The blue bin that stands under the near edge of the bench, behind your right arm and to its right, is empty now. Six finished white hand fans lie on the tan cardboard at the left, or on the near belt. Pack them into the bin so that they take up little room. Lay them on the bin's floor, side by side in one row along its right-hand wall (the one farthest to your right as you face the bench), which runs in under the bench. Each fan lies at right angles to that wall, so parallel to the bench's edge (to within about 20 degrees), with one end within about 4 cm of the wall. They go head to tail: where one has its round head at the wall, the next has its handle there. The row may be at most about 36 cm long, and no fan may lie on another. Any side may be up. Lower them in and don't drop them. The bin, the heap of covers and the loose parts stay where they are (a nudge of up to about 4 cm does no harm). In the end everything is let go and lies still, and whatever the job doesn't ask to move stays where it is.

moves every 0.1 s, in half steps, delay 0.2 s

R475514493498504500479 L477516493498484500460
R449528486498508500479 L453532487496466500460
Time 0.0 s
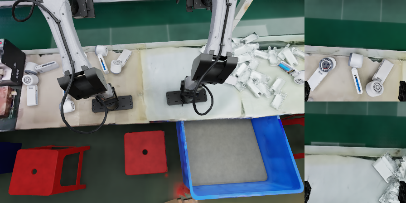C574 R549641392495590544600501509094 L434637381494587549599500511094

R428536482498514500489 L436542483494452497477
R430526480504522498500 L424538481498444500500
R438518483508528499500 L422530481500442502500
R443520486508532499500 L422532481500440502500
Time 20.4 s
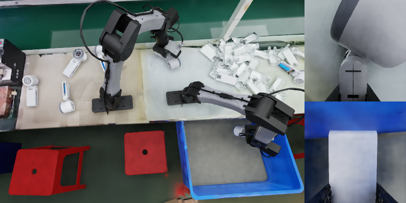C574 R642754287542582539513537408041 L520708378520597485445499416020

R480540538513500510490
R480532536513500508490
R482532536513500508490
R480532536513500510490
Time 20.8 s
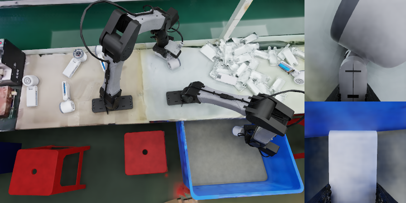C574 R642755288542582539514537408041 L520708378520597485445499416020

R478532536513500510490
R480528532511500509490
R485516523507502507490
R491506511
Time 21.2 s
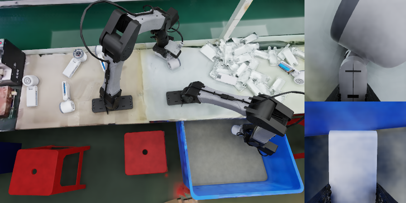C574 R641758291540581542513541410041 L520708378520597485445499416020

R491502505
R491504505
R491504505
R494502503
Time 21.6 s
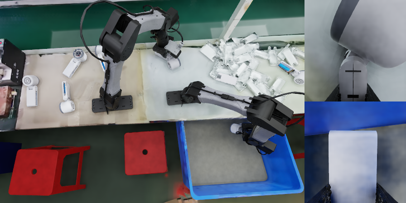C574 R640759292539581543512542410041 L520708378520597485445499416020

hold
hold
hold
hold
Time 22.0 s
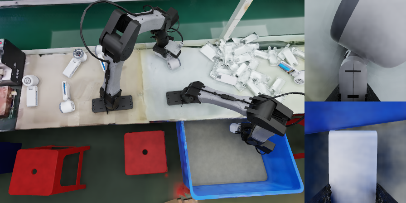C574 R639759292539581543511543410041 L520708378520597485445499416020

R504524515499494510490
R509546531498490518490
R511546527496490518490
R505548525496492520490
R498544514494498519490
R501546506492500519490
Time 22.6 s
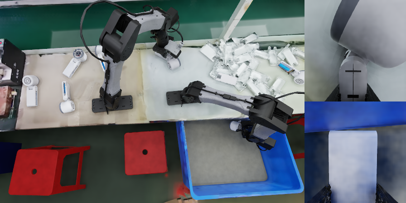C574 R642765299533582547515544412041 L520708378520597485445499416020

R497542506492500517490
R497536506494500515490
R496530500495500511490
R496528496495502509490
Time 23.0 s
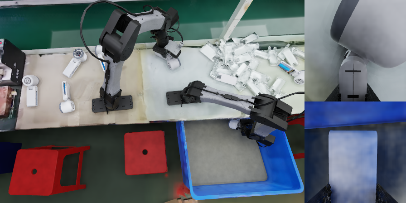C574 R642770302528584546514544411041 L520708378520597485445499416020

R496526496493502509490
R500526496493502507490
R505524494491500505490
R509524493492500503490
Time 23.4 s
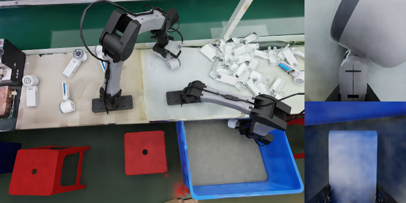C574 R641773303526584547513546412041 L520708378520597485445499416020

R509518489492500503490
R510512485492502503490
R510508483490502501490
R508508483490502501490
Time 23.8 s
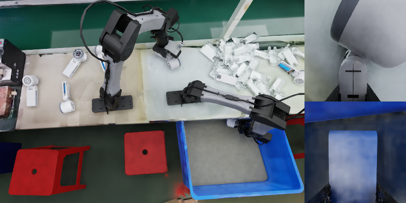C574 R641775305525584548513546412041 L520708378520597485445499416020

R508508485490500501490
R506508485492500503490
R505506489494500503490
R503504492
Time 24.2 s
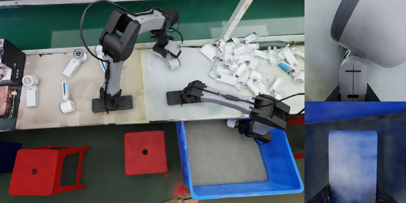C574 R642776304526585546512544411041 L520708378520597485445499416020

R494504497
R492504503
R492502503
R494500503
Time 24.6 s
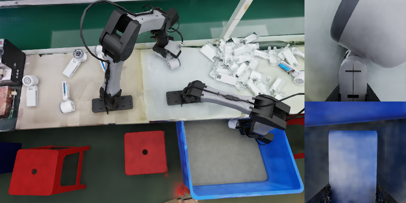C574 R643776302526586543512542410041 L520708378520597485445499416020

R498500502
R498500502
R500498500
hold
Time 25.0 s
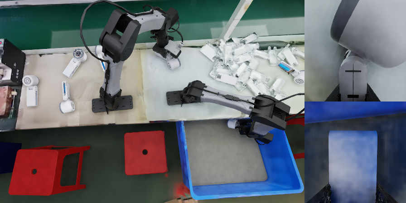C574 R642776302525586544512542410041 L520708378520597485445499416020

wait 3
R500498500500500498525 L500500500500500500525
R500498500500500498525 L500498502500500500525
R500500500500500498523 L500500500500500500521
hold
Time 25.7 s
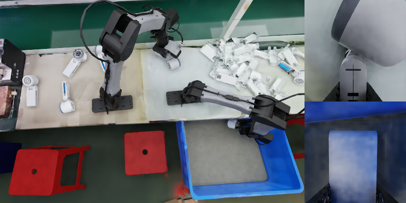C574 R642776302524586544512542410064 L520708378520597485445499416043

hold
hold
R501494494 L498492500
R502488486 L496484500
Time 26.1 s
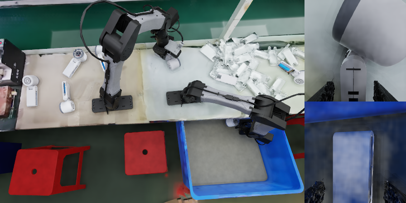C574 R642776302524586544512542410065 L520707378520597486445499416043

R500474478 L496466502
R499460472 L495450506
R497430453 L485422508502498498500
R501400440 L475398509
